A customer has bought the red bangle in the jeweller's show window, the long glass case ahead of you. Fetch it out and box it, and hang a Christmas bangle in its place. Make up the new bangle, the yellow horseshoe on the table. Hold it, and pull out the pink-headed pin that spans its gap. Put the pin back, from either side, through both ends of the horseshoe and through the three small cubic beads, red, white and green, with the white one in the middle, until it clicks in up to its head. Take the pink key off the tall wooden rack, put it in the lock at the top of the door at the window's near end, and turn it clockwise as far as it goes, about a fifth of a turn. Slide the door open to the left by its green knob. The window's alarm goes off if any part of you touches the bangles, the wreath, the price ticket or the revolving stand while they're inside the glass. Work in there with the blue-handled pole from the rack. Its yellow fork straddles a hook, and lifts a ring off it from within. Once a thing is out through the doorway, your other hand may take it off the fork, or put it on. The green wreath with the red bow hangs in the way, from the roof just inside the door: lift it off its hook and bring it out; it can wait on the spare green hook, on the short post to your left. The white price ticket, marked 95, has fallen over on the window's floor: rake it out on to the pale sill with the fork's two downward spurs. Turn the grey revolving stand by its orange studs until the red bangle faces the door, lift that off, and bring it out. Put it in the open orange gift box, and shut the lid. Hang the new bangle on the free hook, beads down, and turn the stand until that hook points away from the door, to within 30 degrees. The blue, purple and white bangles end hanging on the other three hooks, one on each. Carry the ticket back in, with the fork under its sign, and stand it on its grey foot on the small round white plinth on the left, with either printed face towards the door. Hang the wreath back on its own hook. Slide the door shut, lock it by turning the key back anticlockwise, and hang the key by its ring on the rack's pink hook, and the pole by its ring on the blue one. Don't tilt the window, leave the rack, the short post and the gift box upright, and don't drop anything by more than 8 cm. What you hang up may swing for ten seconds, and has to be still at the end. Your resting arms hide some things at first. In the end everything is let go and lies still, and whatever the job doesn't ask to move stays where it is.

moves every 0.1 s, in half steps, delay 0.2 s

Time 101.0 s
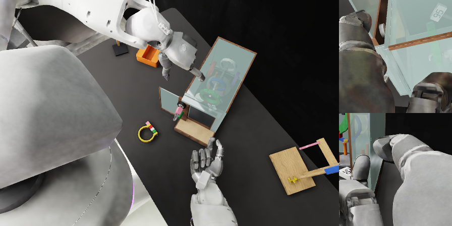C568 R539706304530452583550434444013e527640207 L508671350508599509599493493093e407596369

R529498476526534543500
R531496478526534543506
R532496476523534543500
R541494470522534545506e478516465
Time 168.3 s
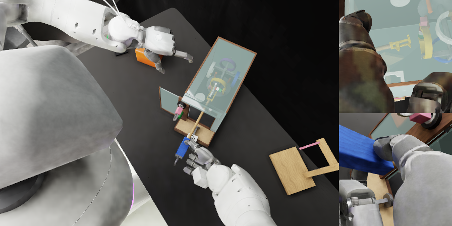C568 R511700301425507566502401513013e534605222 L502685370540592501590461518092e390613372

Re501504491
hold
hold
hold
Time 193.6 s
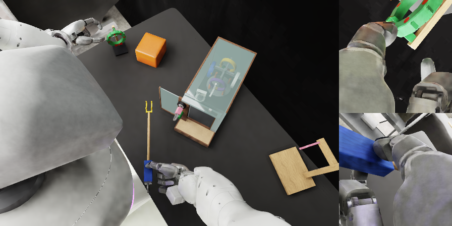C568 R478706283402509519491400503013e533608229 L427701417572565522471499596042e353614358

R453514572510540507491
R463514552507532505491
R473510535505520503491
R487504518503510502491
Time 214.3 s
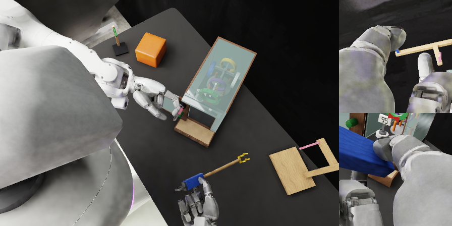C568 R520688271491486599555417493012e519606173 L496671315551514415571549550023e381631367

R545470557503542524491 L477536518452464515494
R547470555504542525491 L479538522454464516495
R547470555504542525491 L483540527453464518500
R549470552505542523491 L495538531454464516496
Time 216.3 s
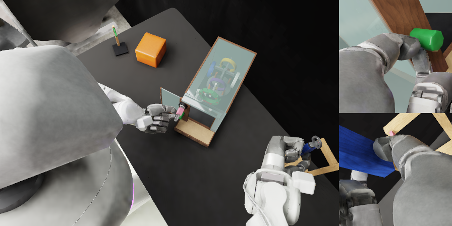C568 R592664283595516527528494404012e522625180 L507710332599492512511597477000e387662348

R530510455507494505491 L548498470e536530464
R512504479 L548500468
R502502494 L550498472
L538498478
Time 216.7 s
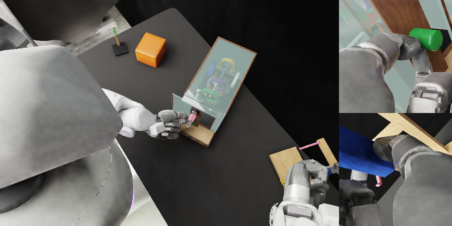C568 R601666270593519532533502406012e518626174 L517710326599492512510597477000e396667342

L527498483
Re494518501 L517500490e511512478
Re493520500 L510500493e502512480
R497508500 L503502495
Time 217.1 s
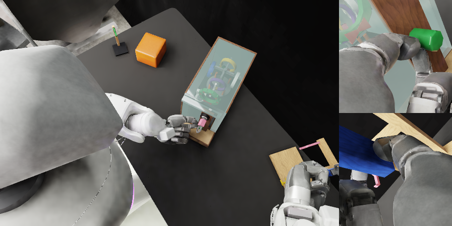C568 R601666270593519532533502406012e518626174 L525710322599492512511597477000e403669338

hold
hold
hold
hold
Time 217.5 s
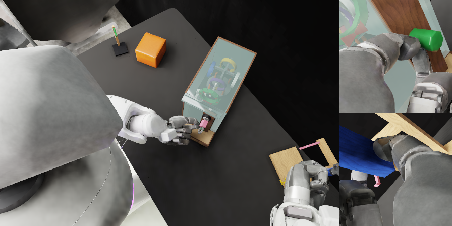C568 R601666270593519533533502406012e517628174 L525710321599492512511597477000e403671336

hold
hold
hold
L501500498
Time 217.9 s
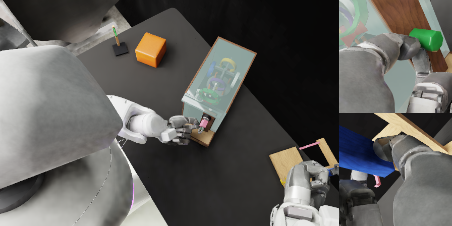C568 R601666270593519533533502406012e517628174 L525710321599492512511597477000e403671336

L505500496
L507500497
L504500498
L505500496
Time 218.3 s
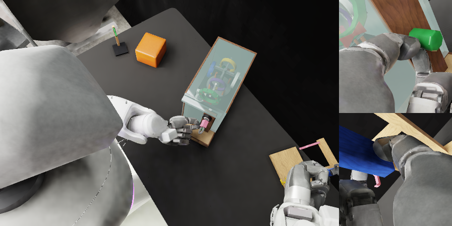C568 R601666270593519533533502406012e517628174 L526710321599492512511597476000e403671336

L506500495
L505500496e500508486
L504500498e497508483
L503500495
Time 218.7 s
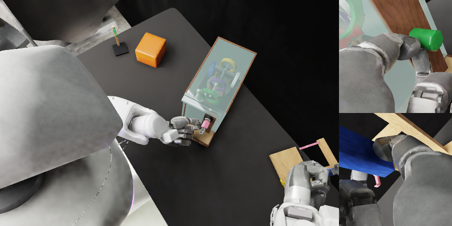C568 R601666270593519533533502406012e517629174 L527710321599492512511597476000e404671335

L506500495
L506500495
L504500498
L500500500
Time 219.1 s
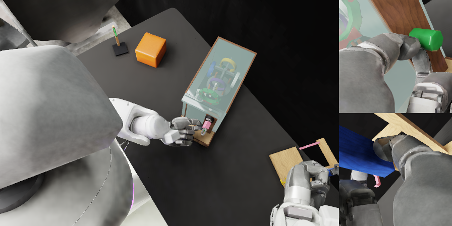C568 R601666270593519533533502406012e517629174 L528710320599492512511597477000e405672333

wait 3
R508500503 L486500502
R517500507498502499491 L472500505
R525500510 L451498510502500501514
R531500512498502499491 L436492511500502503506
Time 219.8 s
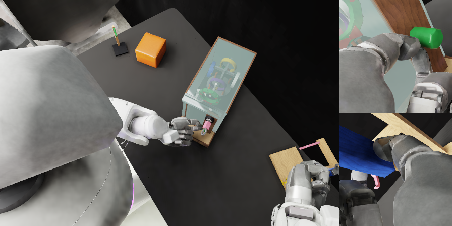C568 R602667270593519532532501405012e517630175 L526710320599492511511597476000e402672334

R531500512e504540530 L424476517500506503507
R528502513e501542530 L418460525500508500508
R516512509 L423460546501510498515
R507512505 L430462561501512496513
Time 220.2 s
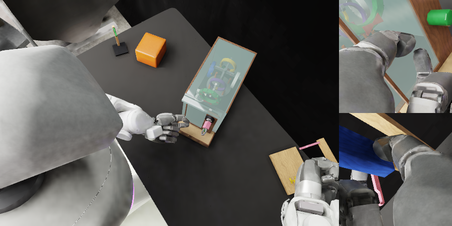C568 R609667272593519531531500405012e519635180 L512705323599492508510597476008e389668340

R503508502 L440464570500514500511
R502506501e493522507 L448466573501518506506
R500504500502500501531e490526507 L467470557503514502500
R497506500502500501531 L481480540502510501500
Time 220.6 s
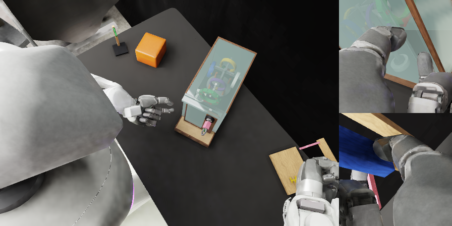C568 R611669273593519531531500405012e519638183 L498697335600491497508596474024e375655351

R483498496500500500519 L492490519
R470494491 L498496506
R455496488498500496500
R443498487497498493500e470498459
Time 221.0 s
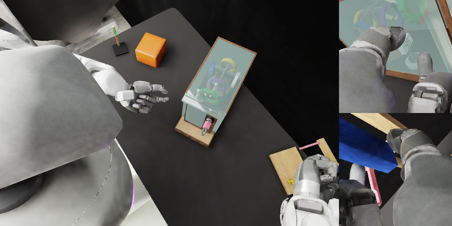C568 R608669273593519531531501405037e516641181 L495693342599492491505597475025e370647356

R427516502494488474500e467506464
R414534520489480453500
R412542531487472449500
R415540533487470449500
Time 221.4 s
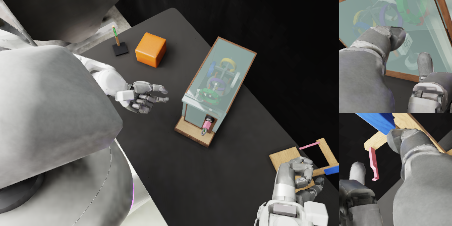C568 R594670273593504536537492407037e511640174 L495693342599492491505597475025e370647356

R421538539490466451500
R426538545490462451500
R431538552493464451500
R433536556498464452500
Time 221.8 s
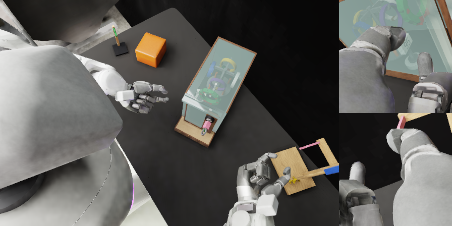C568 R576678281576474559550466421037e508643173 L495693342599492491505597475025e370647356

R431538556500464451500
R431538556503466448500
R430536551501470447500
R429534548501470447500
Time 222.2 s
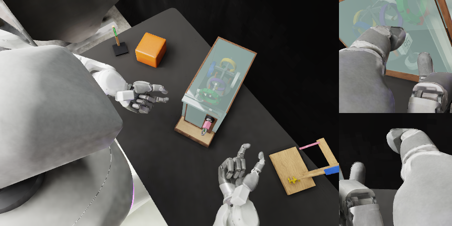C568 R561687292542452577552443436037e508651181 L495693342599492491505597475025e370647356

R438528539499464450500
R441522534496460453500
R451516527497456456500e534488546
R457512523495452462500e540480551
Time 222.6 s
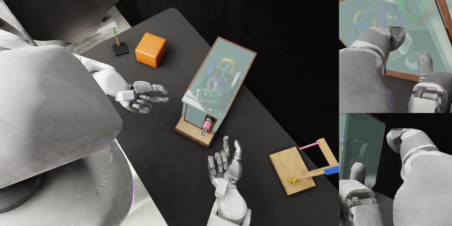C568 R548694301505444583541426447037e509657190 L495693342599492491505597475025e370647356

R470504518496452465500
R470504515496452470500
R478502514498464479500
R486500510498474486500e531468542
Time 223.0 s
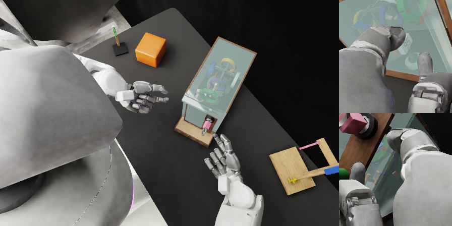C568 R538698305459452578532413463037e516654201 L495693342599492491505597475025e370647356

R495498504500488493500
R500496503
hold
hold
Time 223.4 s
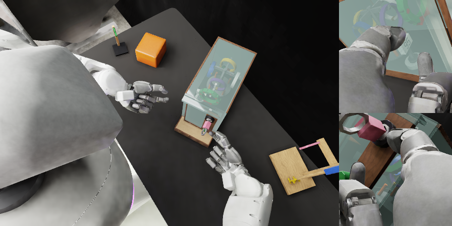C568 R535698307440459568528409471037e521650209 L495693342599492491505597475025e370647356

hold
R492492511497494500500
R483484524496490499500
R482480529498492499494
R479482527500496500494
R482486519e515476510
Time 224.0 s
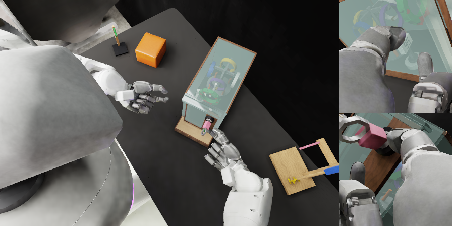C568 R532696310436461566529408474037e523648211 L495693342599492491505597475025e370647356

R489492512e517472510
R498494506500500500467
R499498502500500500467
R500500500500500500487
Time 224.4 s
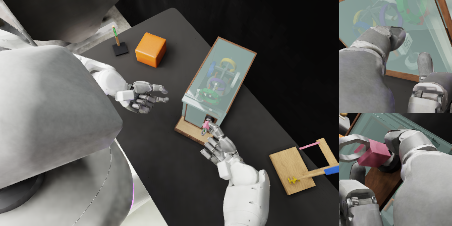C568 R529694314436460565530408474025e525644213 L495693342599492491505597475025e370647356

R500500500500500500487
R500500500500500500487
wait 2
R500498500492504501490
R498496499485508504490
R501496496479508492490
R502498497475506480490e523442477
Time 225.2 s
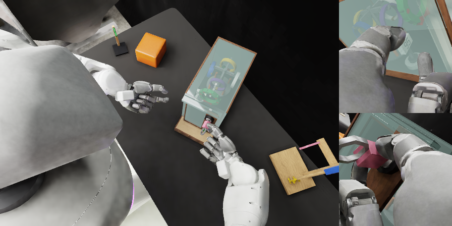C568 R528693314437463568530408477016e526642212 L495693342599492491505597475025e370647356

R504498498476504468490e526436484
R507500497476500458490
R506500499477500457490
R503498500477502459490
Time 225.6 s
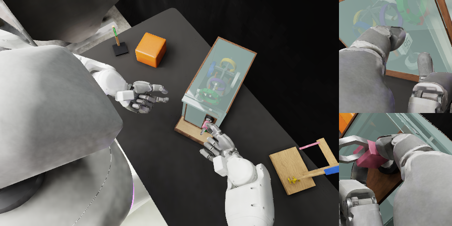C568 R528693314435487575512401494016e530632207 L495693342599492491505597475025e370647356

R504500498477500459490
R504500498476500458490e513448509
R503500500476500458490e512444518
R503500500477500457490
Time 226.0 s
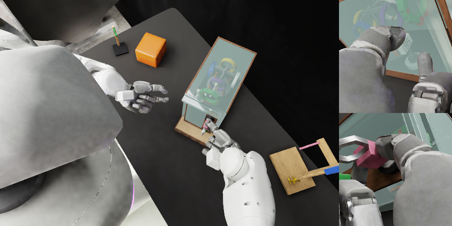C568 R528693314437521575480403511016e532624205 L495693342599492491505597475025e370647356

R503498500479500463490
R501500498482500467490
R500500500483500468490e505448541
R502500501484500471490e503440551
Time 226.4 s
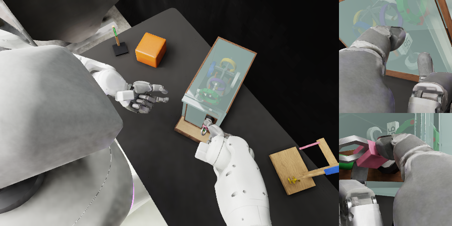C568 R529693314448551568453416526016e534614210 L495693342599492491505597475025e370647356

R502498501484500471490
R501500498484500474490
R500500500488500482490
R500500500492502487490e494462540
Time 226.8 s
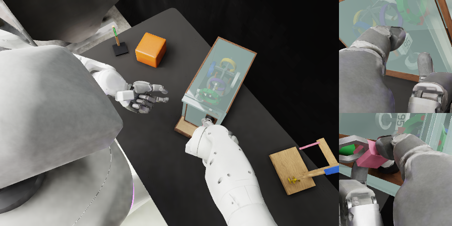C568 R529693314459567562437430535016e534606218 L495693342599492491505597475025e370647356

R501502498496502492490e495468528
hold
hold
hold
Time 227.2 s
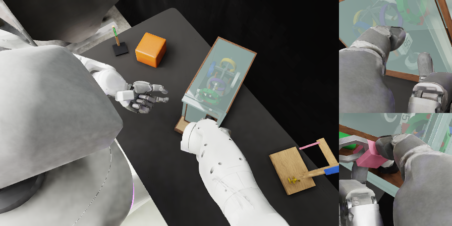C568 R529693314467575558430440539016e533600224 L495693342599492491505597475025e370647356

R500500497502500504490
R498498496503500507490
R492500484
R487500474e496472495
R479498468503500502490e496468492
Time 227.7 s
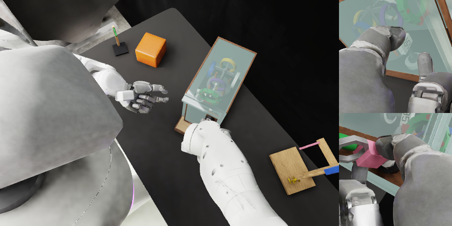C568 R528693313466574558432438538016e534599223 L495693342599492491505597475026e370647356

R472492467505502503490
R450480487520512514490
R432470506533520526490
R429468513536522528490e503554451
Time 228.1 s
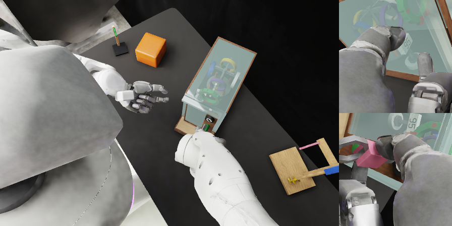C568 R522692307465570562435434537016e533597219 L495693342599492491505597475026e370647356

R430466519536522528490e501560461
R429466523536520528490
R433466526536520528490
R448462524535522530490
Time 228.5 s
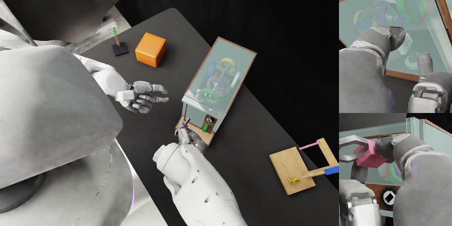C568 R506684311465542584456414525016e534610209 L495693342599492491505597475026e370647356

R463458525535522530490
R480454528535522530490e489544492
R496452529534522532490e491536496
R513444541534522532490
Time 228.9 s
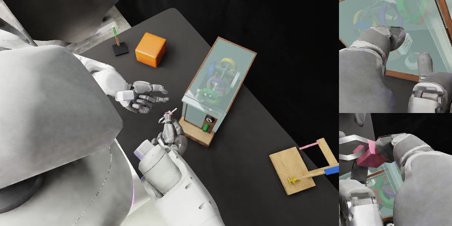C568 R496675317474511596479402505016e532625205 L495693342599492491505597475026e370647356

R520444548532522535490
R540446548529522535490
R559452545526524536490
R583458535525526537490e485536494
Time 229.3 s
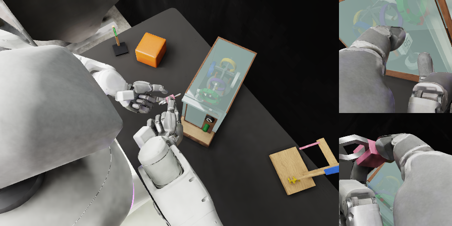C568 R498665325489485598500401485016e530632206 L495693342599492491505597475026e370647356

R595466526522526538490e484536488
R598474518518526540490
R596470517518524540490
R595482501517526542490
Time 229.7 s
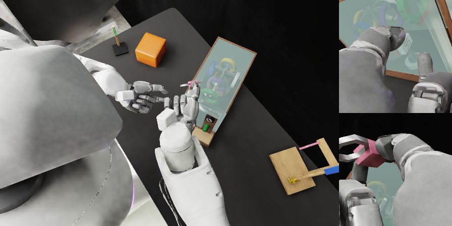C568 R517655334518467593526411463016e527639206 L495693342599492491505597475026e370647356

R593494487515526540490
R592510470514526539490
R592520457513528541490e486516468
R591526452513528541490e486514468
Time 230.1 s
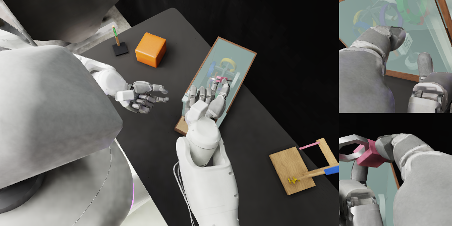C568 R537653333545466583543427447016e526641205 L495693342599492491505597475026e370647356

R586530451514526542490
R586532451513526541490
R584534452513528541490
R578544445513526541490
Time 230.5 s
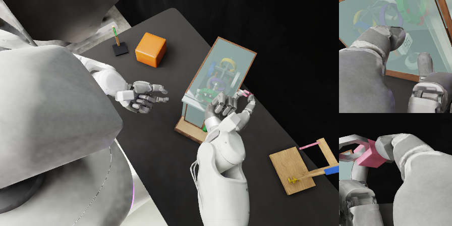C568 R554658325567476570551446433016e524643199 L495693342599492491505597475026e370647356

R572554436511524540490
R569564431509526539490
R566570432509524539490
R569572434509522539490
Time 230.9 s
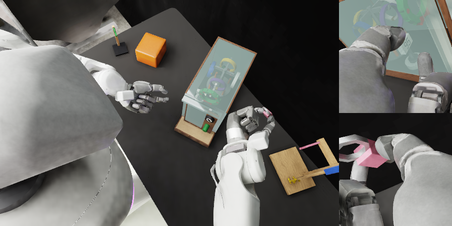C568 R572669312585497553550473418016e521644194 L495693342599492491505597475026e370647356

R571574438508524537490
R567572444507522535490
R563568449508520533490
R548550463504516525490
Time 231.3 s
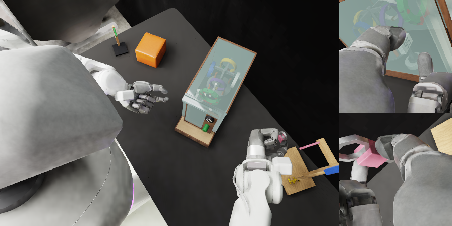C568 R587686298590521538540492409016e519645192 L495693342599492491505597475026e370647356

R535532476503510517490e486530517
R519514487501504508490e486526510
R502508494
R502500497
